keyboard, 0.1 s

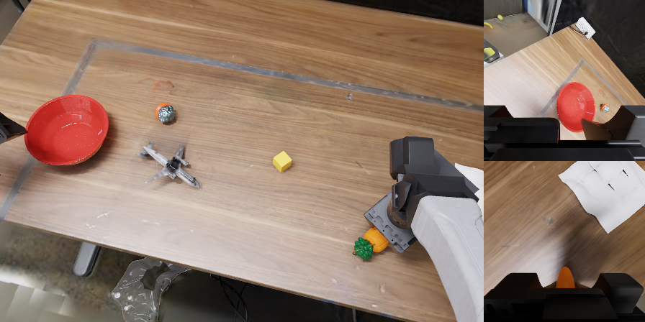R 258 731 226, 27 94 21, 60 0 -80, 33. L -415 632 362, 8 70 71, 83 -44 34, 74. Camera 751, 0 89 46, 100 0 0

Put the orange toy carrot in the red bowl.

R> s1 x32 L> d13 r3 s6 e1 l2
